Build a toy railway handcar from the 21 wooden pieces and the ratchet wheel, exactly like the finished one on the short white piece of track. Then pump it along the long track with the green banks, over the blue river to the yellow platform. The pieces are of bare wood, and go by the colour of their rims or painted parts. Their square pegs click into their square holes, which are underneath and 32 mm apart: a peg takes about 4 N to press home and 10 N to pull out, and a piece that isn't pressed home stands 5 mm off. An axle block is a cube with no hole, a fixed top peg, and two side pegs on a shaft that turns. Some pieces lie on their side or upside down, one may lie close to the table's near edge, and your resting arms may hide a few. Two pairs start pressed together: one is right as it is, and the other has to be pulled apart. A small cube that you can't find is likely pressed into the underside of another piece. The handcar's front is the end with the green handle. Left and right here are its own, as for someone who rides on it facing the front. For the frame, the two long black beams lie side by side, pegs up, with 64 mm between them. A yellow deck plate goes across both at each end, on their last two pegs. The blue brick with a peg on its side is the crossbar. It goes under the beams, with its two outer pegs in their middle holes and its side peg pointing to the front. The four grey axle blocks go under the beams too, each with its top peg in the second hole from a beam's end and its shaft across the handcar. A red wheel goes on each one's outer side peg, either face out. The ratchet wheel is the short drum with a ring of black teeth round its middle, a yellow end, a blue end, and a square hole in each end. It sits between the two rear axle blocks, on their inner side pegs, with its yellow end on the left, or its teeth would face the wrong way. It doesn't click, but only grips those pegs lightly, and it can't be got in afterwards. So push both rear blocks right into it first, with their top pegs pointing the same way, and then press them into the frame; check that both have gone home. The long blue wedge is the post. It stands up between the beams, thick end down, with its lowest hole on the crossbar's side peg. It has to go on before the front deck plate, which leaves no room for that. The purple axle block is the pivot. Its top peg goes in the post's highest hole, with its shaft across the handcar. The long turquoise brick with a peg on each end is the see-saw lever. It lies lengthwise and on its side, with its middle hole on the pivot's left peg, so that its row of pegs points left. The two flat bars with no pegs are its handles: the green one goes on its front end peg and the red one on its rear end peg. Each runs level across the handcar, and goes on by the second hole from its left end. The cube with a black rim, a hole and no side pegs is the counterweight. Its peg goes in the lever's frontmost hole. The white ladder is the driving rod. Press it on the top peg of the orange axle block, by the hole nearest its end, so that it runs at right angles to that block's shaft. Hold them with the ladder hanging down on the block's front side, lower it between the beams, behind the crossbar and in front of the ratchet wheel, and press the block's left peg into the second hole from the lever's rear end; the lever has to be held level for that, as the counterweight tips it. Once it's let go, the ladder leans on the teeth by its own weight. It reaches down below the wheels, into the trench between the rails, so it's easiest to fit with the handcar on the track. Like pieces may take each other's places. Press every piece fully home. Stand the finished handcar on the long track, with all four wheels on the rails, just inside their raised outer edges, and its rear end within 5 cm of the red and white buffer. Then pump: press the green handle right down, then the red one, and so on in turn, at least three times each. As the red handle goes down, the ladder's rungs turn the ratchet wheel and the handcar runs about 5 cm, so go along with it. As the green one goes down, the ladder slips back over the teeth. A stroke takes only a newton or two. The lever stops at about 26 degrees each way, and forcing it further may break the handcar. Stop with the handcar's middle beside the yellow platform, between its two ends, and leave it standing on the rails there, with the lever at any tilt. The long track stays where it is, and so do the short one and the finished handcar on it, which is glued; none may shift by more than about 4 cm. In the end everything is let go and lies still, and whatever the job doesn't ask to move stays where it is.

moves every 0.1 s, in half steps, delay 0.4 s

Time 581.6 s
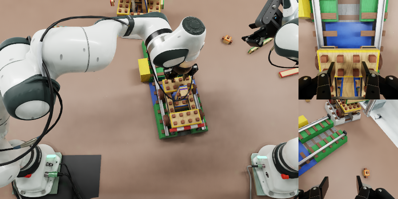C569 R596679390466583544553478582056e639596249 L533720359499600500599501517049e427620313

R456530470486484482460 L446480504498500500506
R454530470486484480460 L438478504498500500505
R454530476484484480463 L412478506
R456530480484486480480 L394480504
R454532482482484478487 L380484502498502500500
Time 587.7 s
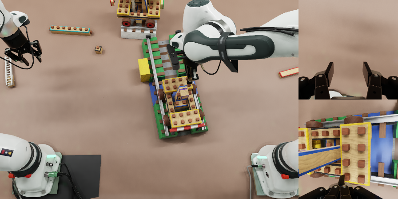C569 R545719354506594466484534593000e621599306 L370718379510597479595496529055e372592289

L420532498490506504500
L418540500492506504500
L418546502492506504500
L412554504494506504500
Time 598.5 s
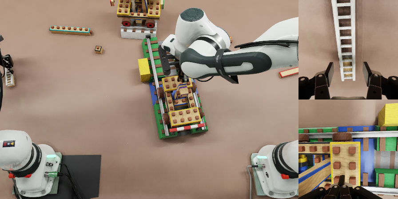C569 R535720358501599487483513598000e619598303 L319751382509596472596499528055e364608325

R498502502
R496502502
R496502502
R496502502
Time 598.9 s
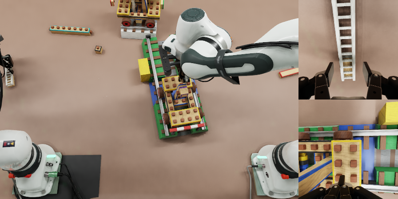C569 R536720358502599487483513598000e620598302 L319751382509596472596499528055e364608325

R496502502
R496502500
R494502500
R494502500
R492496508500504500500
R490490518500508500500
R486486526504544496500
R482484532508576492500
R480490524510610490500
R480496514512626488500
R482502502514636490500
R484506498518636492500
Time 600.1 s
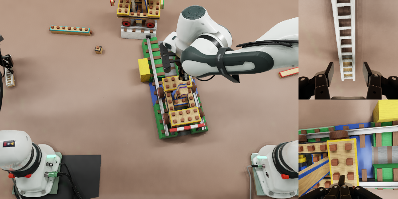C569 R536719360501599488495512599000e620598302 L319751382509596472596499528055e364608325

R490504500516598494500
R500508494516592494500
R506508490516596496500
R510508490516586496500
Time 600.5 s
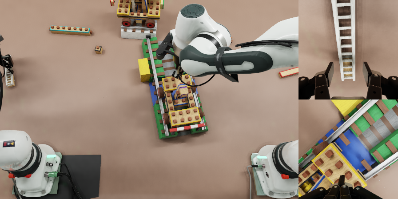C569 R533718361500600490557508582000e619598302 L319751382509596472596499528055e364608325

R512506488516570496500
R514502492514542498500
R514496498514524498500
R514494502512510498500
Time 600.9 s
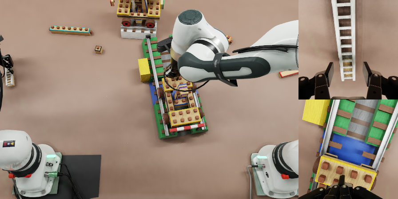C569 R531719360499600493591504542000e618598301 L319751382509596472596499528055e364608325

R514492504512504498500
R512492506512502498500
R512492504512500498500
R512492504512500498500
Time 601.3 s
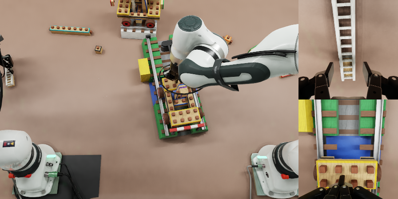C569 R531721358499600495598502519000e618597300 L319751382509596472596499528055e364608325

R510494500510500500500
R508494500
R506496500
R504498502
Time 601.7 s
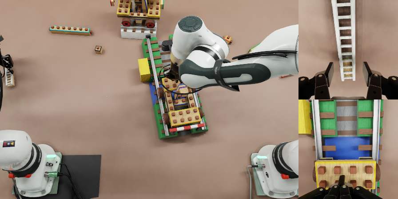C569 R531721358499600497599501517000e618597299 L319751382509596472596499528055e364608325

hold
R498504502
R496504502
R496504502
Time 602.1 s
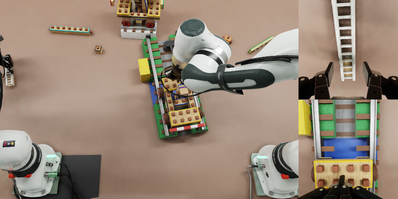C569 R533720358499600501599500517000e619596297 L319751382509596472596499528055e364608325

R496504500
R496504500
R496504500
R496504500
R494510502
R494516502496498500500
R494524502
R494530502
R494530504
R494528504
R498530502
R500534500498500498500
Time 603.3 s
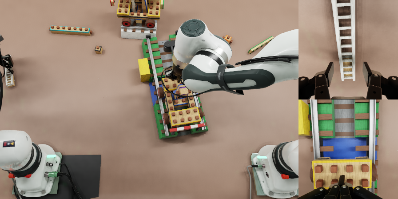C569 R533721358500600500599500517000e619596297 L319751382509596472596499528055e364608325

R506536496496500496500
R510538490494500494500
R514546486492502494500
R516554482490502492500
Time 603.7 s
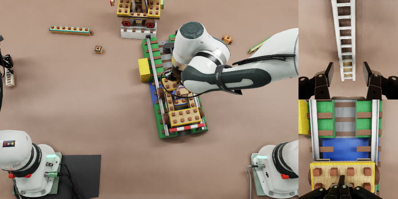C569 R533724358499600500598501518000e618597299 L319751382509596472596499528055e364608325

R518558480490500492500
R520560480490500492500
R520560480490500492500
R520560480490500492500
R520560480490500492500
R520560480490500492500
R520558480490500492500
R520558480490500492500
R516548484492500494500
R510538490494500496500
R506528494
R502518498498500498500
R502520496
R502522494
R502522492
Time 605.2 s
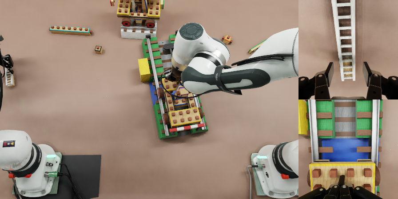C569 R533725358499600500598501518000e618597300 L319751382509596472596499528055e364608325

R502522492
R502522492
R502522492
R502522492
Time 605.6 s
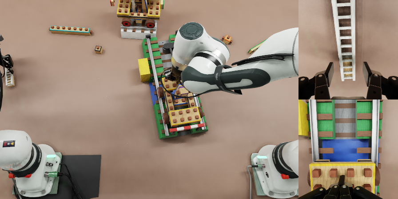C569 R533725359499600501598501518000e618597300 L319751382509596472596499528055e364608325

R502520492
R502520492
R502520492
R502520492
R502520492
R502520492
R500506496
R498490500
R498480500
R498468500
R508466502
R516462504
R532464506
R546464506
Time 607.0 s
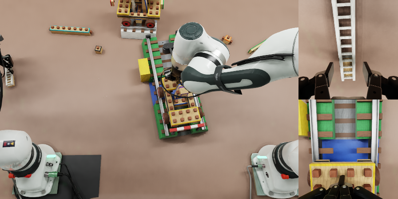C569 R533724359500600501598500518000e618597300 L319751382509596472596499528055e364608325

R550466506
R550470504
R550476502
R548482502
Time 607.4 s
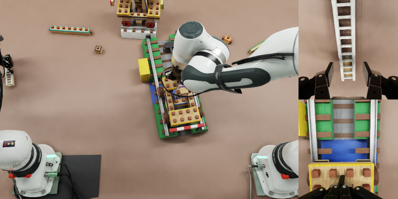C569 R534724360501600501599499517000e618597300 L319751382509596472596499528055e364608325

R546488502
R546492502
R546498502
R546502502
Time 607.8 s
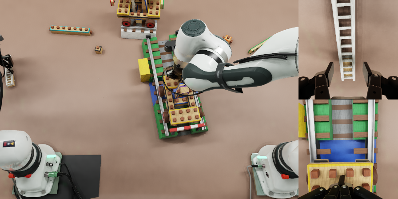C569 R534723360500600500599500517000e618597299 L319751382509596472596499528055e364608325

R548506502
R548510502
R550520500
R552530498496498496500
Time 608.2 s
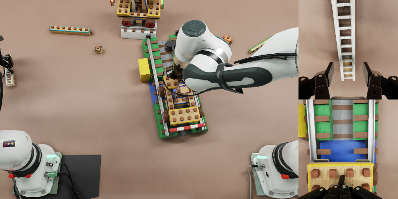C569 R534723360499600501599501517000e618597299 L319751382509596472596499528055e364608325

R558536494492498494500
R564542490490498490500
R568550486488500488500
R574560482486500486500
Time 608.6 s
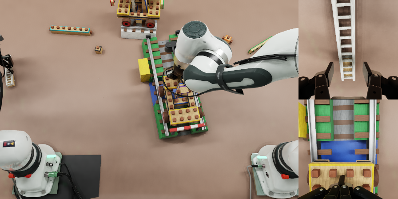C569 R534724360498600501599502517000e618597299 L319751382509596472596499528055e364608325

R576564478484500486500
R578570476484500484500
R578568478484500484500
R578566478484500484500
R578562478484500484500
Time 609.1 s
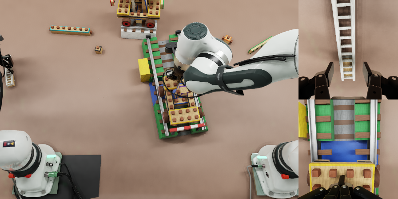C569 R534725360497600502599502517000e618597299 L319751382509596472596499528055e364608325

R578562478484500484500
R572548484488500486500
R566536490490498488500
R562524496492498490500
